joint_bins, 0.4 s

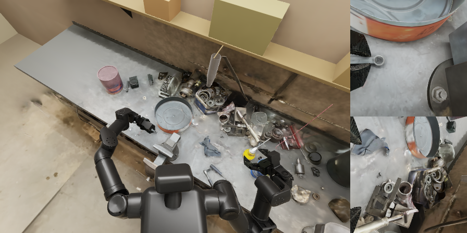R joints 22 -24 -71 -152 6 74 96, 267 -453 283, 77 26 -58, 36 -93 5, 95. L joints 90 151 55 -51 27 -30 -50, 553 148 22, -1 -40 -92, -78 57 -25, 12. Camera -48 -15 1302, 49 -1 -87, -4 -100 -1

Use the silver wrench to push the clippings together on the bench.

128 128 128 128 128 128 128 255 132 132 128 137 129 123 127 66
